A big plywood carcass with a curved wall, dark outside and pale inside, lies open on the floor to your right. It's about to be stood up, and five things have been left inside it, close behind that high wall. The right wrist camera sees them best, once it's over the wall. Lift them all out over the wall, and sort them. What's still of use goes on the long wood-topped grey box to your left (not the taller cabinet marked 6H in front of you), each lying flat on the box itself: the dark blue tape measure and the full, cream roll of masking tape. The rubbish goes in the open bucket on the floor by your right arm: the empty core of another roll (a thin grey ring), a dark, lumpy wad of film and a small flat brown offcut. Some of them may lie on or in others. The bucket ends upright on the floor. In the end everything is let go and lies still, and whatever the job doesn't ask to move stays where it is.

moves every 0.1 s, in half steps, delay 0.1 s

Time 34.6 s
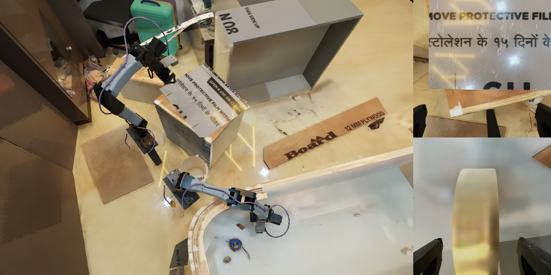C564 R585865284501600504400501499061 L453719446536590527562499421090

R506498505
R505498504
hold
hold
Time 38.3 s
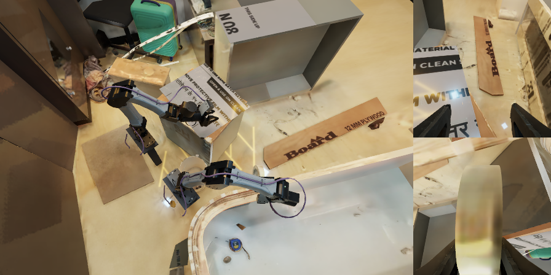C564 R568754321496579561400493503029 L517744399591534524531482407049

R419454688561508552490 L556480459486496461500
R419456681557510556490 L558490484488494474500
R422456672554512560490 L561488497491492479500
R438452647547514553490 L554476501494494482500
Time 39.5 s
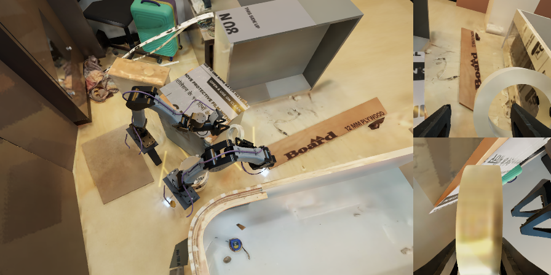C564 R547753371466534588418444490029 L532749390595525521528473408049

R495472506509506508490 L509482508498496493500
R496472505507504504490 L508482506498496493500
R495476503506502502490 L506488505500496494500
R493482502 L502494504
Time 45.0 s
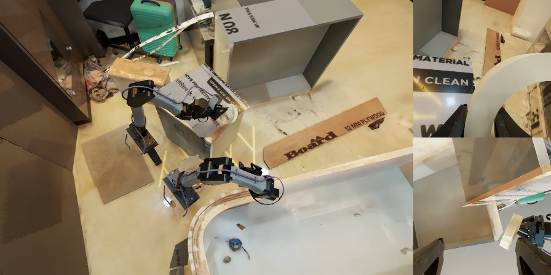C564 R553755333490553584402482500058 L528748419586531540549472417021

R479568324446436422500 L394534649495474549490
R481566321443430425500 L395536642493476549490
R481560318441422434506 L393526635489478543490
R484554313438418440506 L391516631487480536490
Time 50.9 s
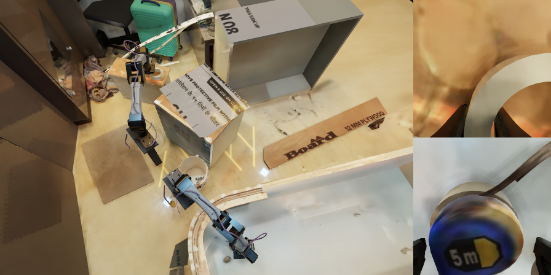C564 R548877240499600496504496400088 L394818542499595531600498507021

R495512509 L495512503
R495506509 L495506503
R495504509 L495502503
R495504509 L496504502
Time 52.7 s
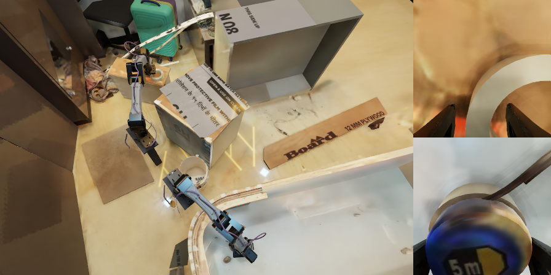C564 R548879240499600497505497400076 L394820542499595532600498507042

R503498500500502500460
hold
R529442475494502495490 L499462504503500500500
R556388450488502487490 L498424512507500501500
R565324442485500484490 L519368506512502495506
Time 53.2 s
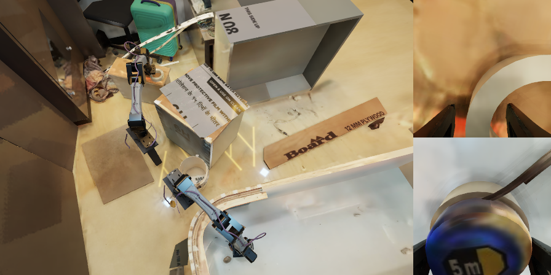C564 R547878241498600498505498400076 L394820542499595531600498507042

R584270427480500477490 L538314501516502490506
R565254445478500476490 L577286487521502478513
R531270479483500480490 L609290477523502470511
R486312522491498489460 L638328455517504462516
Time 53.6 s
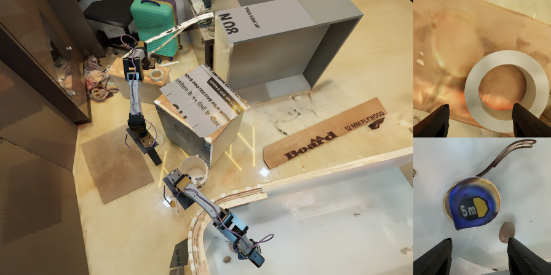C564 R552853236502600494504494400045 L397803541502594535600495507052

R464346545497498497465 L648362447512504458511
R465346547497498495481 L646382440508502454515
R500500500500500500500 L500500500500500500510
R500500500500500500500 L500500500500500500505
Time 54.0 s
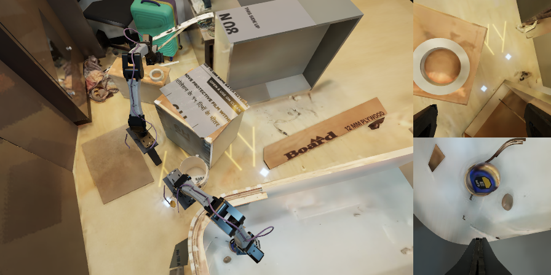C564 R546824243504600493505493400000 L420780533521589540597476501074

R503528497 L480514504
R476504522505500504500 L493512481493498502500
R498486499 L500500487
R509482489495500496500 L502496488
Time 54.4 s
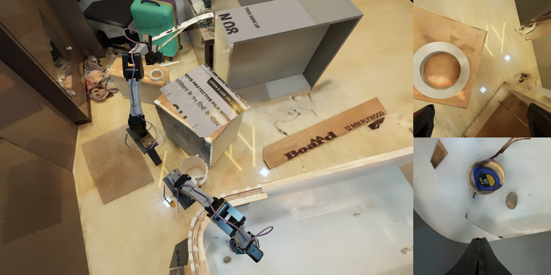C564 R545828244501600495506495400000 L418781534521589541597477502077

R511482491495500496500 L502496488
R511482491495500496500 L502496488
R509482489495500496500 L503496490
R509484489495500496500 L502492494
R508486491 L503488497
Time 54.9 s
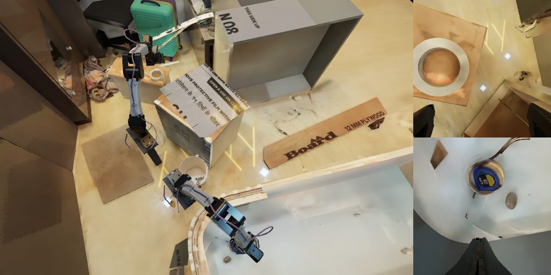C564 R545828244502600495506495400000 L418782533521590539597477502077

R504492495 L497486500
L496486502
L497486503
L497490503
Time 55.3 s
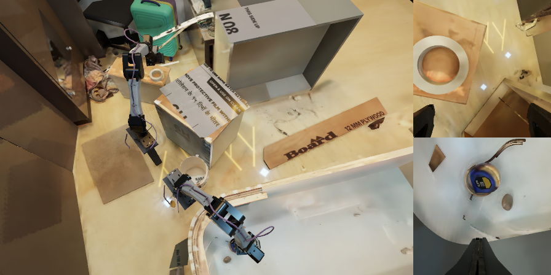C564 R546826243503600493505493400000 L419782533520590539597477502077

L499494502
hold
hold
hold
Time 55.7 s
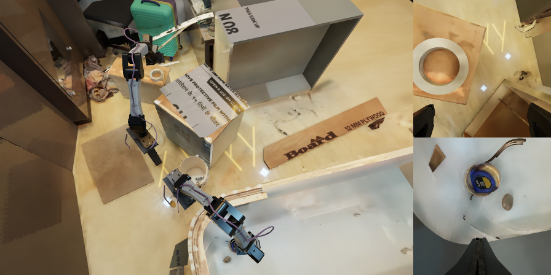C564 R546826243503600493505493400000 L419781533520590539597477501077

R501510498498510493514
R504518495498518487509
R508530491495538475524
R519538484493552462515
R524544478489566451528
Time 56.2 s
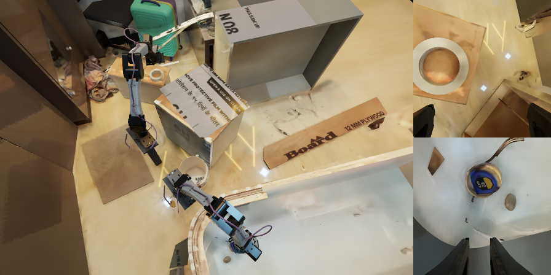C564 R545830245507599491497491400021 L419781533520590539597477501077

R532546469486572446519
R537550466484576442529
R537556466485578440520
R530570471488578440529
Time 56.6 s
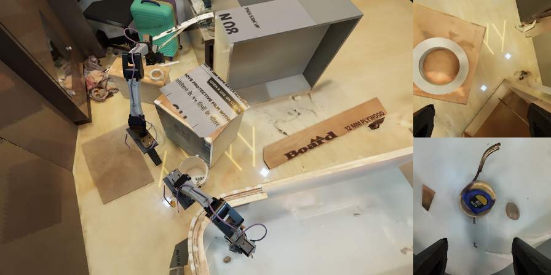C564 R547836243523595479463488408057 L419781533520590539597477501077

R526574472488578440519
R523586473487566450518
R518594476487554457509
R517578480489536470505
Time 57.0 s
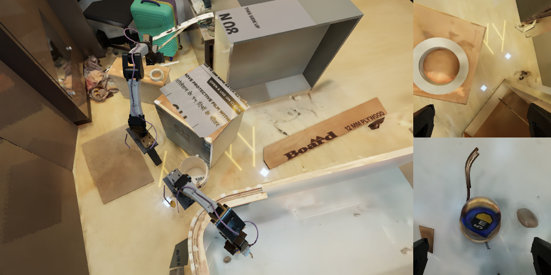C564 R548850243534588466433497426086 L419781533520590539597477501077

R517558480490524475500
R515524479491514482500
R516510482492508485500
R506508490494506492500
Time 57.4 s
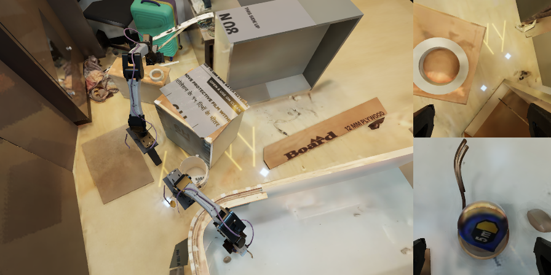C564 R549859242537584460425501433089 L419781533520590539597477501077

R502512494497506495500
R498514496498504496500
R498516499
R496514502
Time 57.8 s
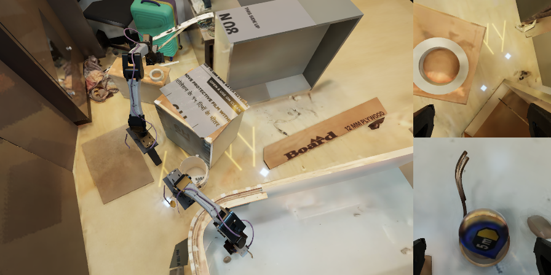C564 R550858240539582458425502434089 L419781533520590539597477501077

R496510502
R498504499
R501498496
hold
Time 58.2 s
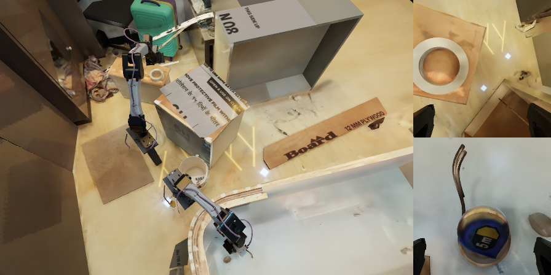C564 R550860241539582457424502435089 L419781533520590539597477501077

hold
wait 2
R500506500508500509500
R501508498515500516500
R501520496526500525500
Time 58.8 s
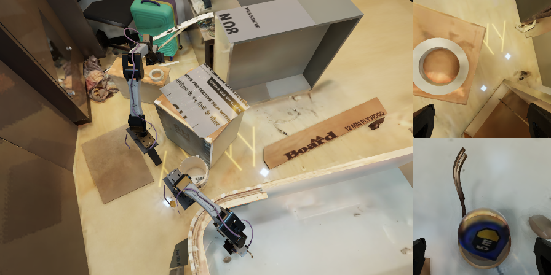C564 R551860240538582458424502435089 L419781533520590539597477501077

R498530499535498530500
R493548505530498526500
R481570516524498521500
R465592535521498518500
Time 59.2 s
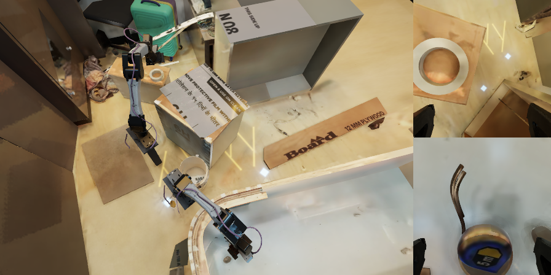C564 R556862235532587464424501435089 L419781533520590539597477501077

R458602543520498517500
R470576532517498511500
R490546515509498505500
R502526504506498502500
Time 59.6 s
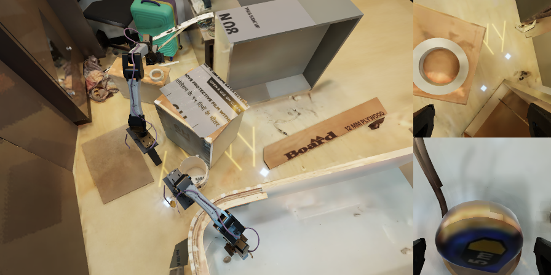C564 R551876239526592470424500436089 L419781533520590539597477501077

R502522501
R496518507506498502500
R488516514507498504500
R488510514507498504500
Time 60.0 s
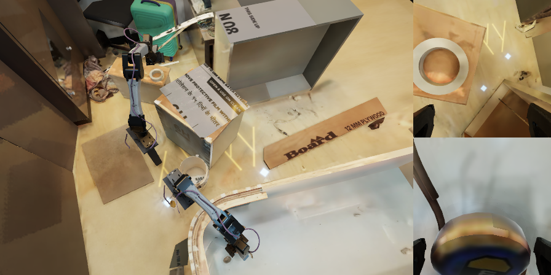C564 R552879238527591469424500436089 L419781533520590539597477501077

R492508512507498504500
R492506512506498502500
R492506512506498502500
R492506509506498502500
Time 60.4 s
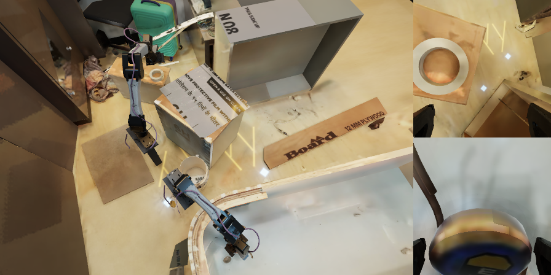C564 R552879239526592470424501435089 L419781533520590539597477501077

R492506509
R493504505
R497502503
hold
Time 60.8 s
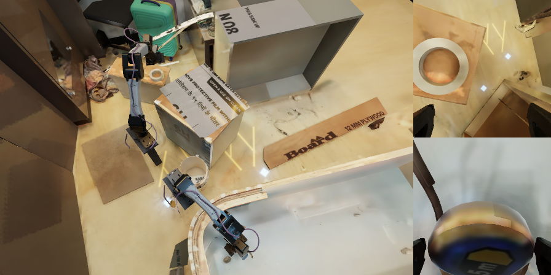C564 R551880240526593472424502435089 L419781533520590539597477501077

hold
hold
R500500500500500500460
R500500500500500500460
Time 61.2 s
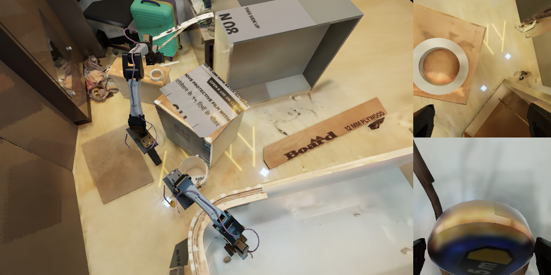C564 R551880240525593472424502435082 L419781533520590539597477501077

R500500500500500500460
R500500500500500500460
R500500500500500500460
hold
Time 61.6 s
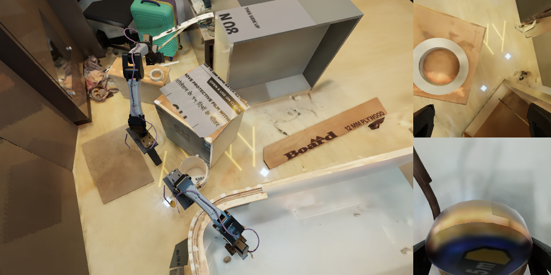C564 R551880240525593472424502435076 L419781533520590539597477501077

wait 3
R524450478494500495490 L507490495500500497500
R546402458491500489490 L515480492
R558348447488500487490 L527468481498498493500
R582296425483500480490 L539458473495498490500
R575264430478492476490 L558452460490500487500
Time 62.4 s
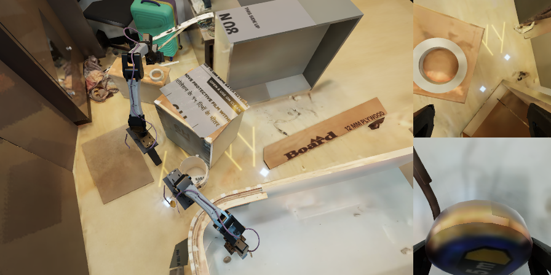C564 R550873241524594474424501435076 L420778532521589540597477502077

R553260450478486476490 L570452449487500481500
R508284488483478483490 L581452435481498479507
R481310510486472488490 L588454428477498475507
R480312514486466488490 L592454423475498474506
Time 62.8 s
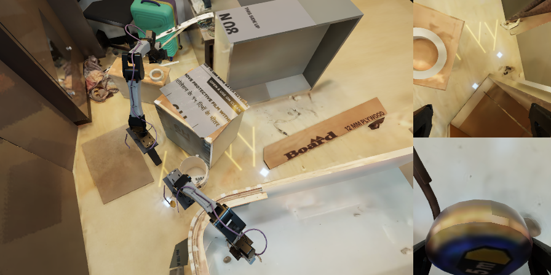C564 R553840237532590471428503430076 L430769526526589538595470504081

R488302511485460487490 L590458419472498474500
R502288504482456484490 L590462413470496474500
R505282504480452483490 L590464413468496476500
R505290522479446482490 L589470408467496474500
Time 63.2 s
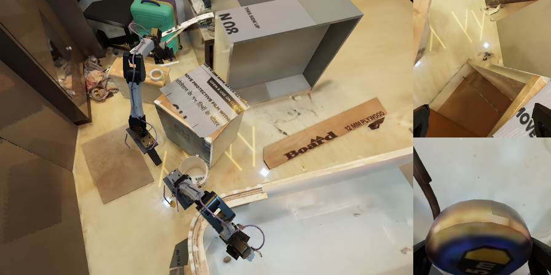C564 R548813239540588473442501419076 L443760516536588530592461507085

R499302544480440483490 L590472406465496476500
R502324581477430481490 L587478401463494476500
R509336607475420476490 L586480402463494476500
R518366636472410468490 L584488398460494479500
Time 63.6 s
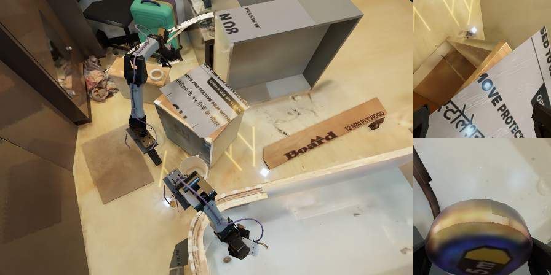C564 R547784244554581477466496406076 L457754504544587520587453514085

R529386651469406463490 L583494397459494481500
R539410667467402459490 L581498393456494481500
R546420671465402452490 L579498392455494482500
R549420668463402445490 L575494390455494485500
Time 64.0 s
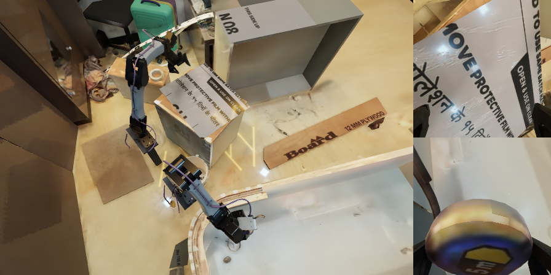C564 R548772266570571496508487401076 L470753489551586507583449523085

R551414662459404437490 L574492392455494485500
R547406664459406431490 L571492389452494488500
R540402668460408427490 L568490387451494490500
R527404672464408422490 L565488387448492493500
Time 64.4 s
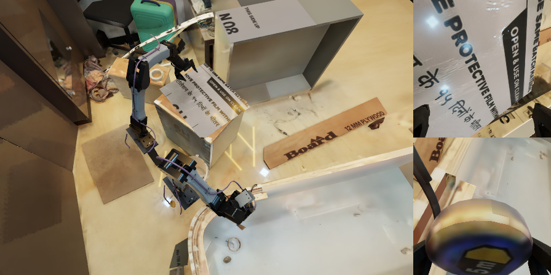C564 R554767291579557524548469418076 L482751474556582492579449534085

R515406673467410419490 L560488383447494497500
R500408673470412414490 L557482383446494499500
R490404672473414411490 L554482381445494503500
R477400669477416407490 L548478378444494504500
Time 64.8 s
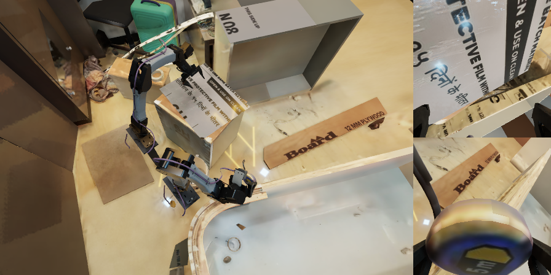C564 R555762318575539554566444450076 L493749458558578477578455544085

R468400667480418404490 L547476377444494507500
R455408664485418403490 L543470376444494510500
R446416659490420404490 L541468378443494512500
R434422651495422401490 L540464379444496513500
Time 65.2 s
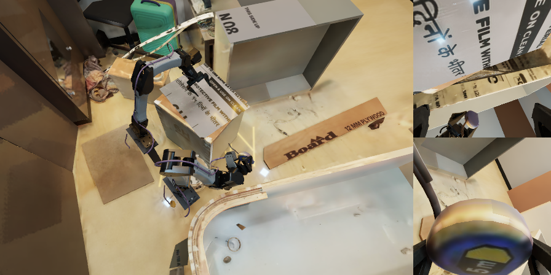C564 R552754345556520580555418482076 L501746440556573462579468553085

R425422646499424399490 L540460382447496513500
R415424640505426399490 L539462389455502509500
R411424632510426398490 L539468396462506507500
R413422620516428398490 L535474409472510505500
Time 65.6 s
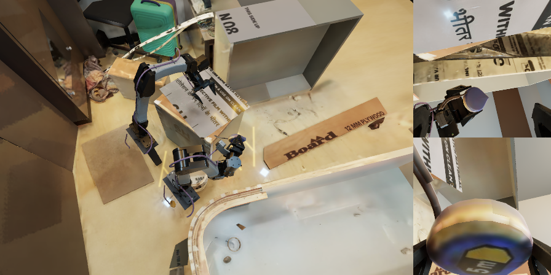C564 R543750366528507596529404499076 L507742425553568449580481557085

R412426612520432399490 L533478421478512505500
R418434593521442410490 L529486432482512503500
R425444578522450422490 L525496443485510503500
R446456554518464439490 L518508457485508505500
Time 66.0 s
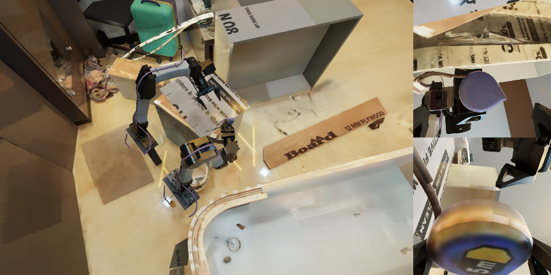C564 R529743389487497599486401495076 L513737411549564441584483551085

R463464540515474452490 L516510469488508505500
R479470522512486468490 L513510479488504505500
R491478511507492480490 L510512485488504505500
R496482505505496488490 L508514488488502508500
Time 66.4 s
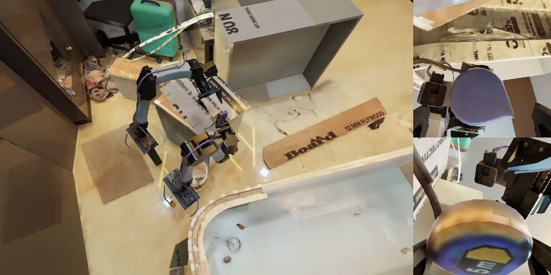C564 R523740395472496596468406486076 L514736408548564439585483549085

R499482504505498491490 L506514490488502508500
R499480504505500491490 L506514490488502508500
R500478506505500491490 L508516491489502507500
R499480504506500492490 L503514490489502507500
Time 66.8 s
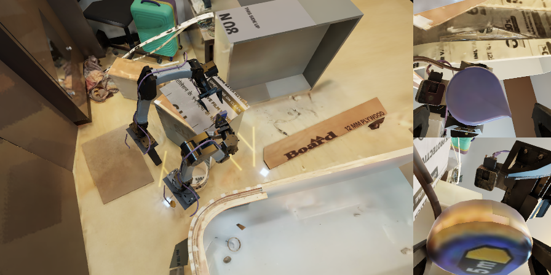C564 R523740395471496595467407486076 L515736408548563439585483549085

R500482503504500495490 L498508493490502505500
R500486500 L498500496
R500490500 L498496499
R500490500
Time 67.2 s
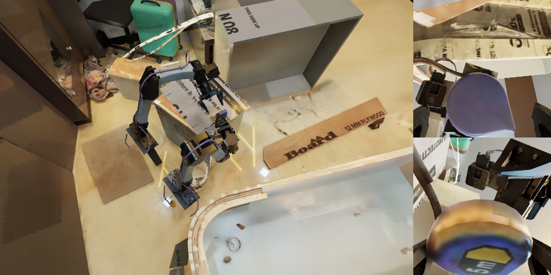C564 R523739395470495595465408484076 L515738406545561435586488549085

R500490500
R500492500
R500494500
hold
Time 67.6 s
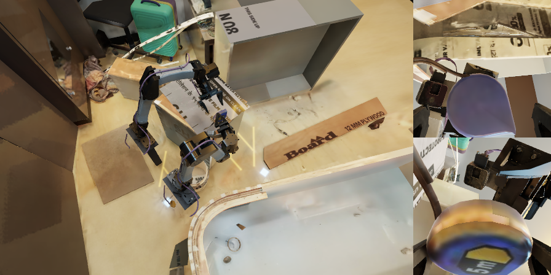C564 R523738395470495595464408484076 L515738406545561435586488549085

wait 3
L505502491499500502500
L511502481496500502500
L517504467490500505500
L526504454486500507500
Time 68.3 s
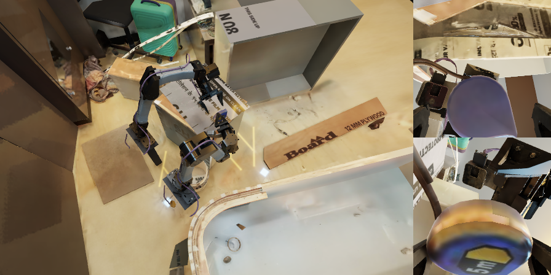C564 R523738395470495595464408484076 L516738405544561434587489549085

L527504452482500509500
L528502455482498509500
L524498463484498507500
L520496467484498507500
